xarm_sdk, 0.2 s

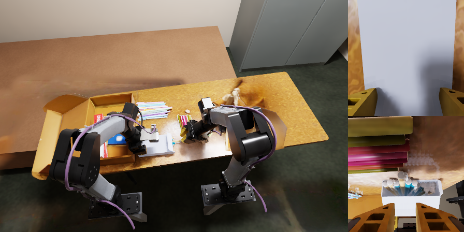R 254 -76 50, -1 70 -72, -100 0 1, 17. L 246 104 41, -1 -31 -95, -100 1 0, 60. Camera -128 -14 854, 53 -3 -85, -10 -99 -2
right.set_servo_cartesian([254.3, -76.0, 49.7, 179.1, 44.1, -90.4])
right.set_gripper_position(156)
left.set_servo_cartesian([245.7, 104.4, 40.9, 179.8, -18.4, -90.4])
left.set_gripper_position(547)

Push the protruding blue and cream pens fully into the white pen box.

right.set_servo_cartesian([257.1, -70.3, 43.0, 179.2, 33.2, -89.7])
right.set_gripper_position(174)
left.set_servo_cartesian([243.5, 107.1, 37.9, 179.5, -17.7, -90.2])
left.set_gripper_position(552)
